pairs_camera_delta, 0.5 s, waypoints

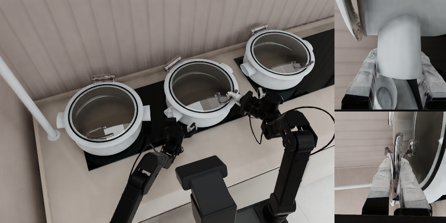R 269 -69 1157, -71 -49 50, 12 62 78, 12. L 16 12 1226, -6 -75 66, 14 65 75, 43. Camera 1120, 0 -54 -84

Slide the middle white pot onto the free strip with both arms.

R: position x=-3 y=+5 z=-1 rotation rx=-0.4 ry=+0.5 rz=+0.7 grip=-12 | L: position x=-4 y=-2 z=+1 rotation rx=+0.2 ry=+0.7 rz=+0.4 grip=-43
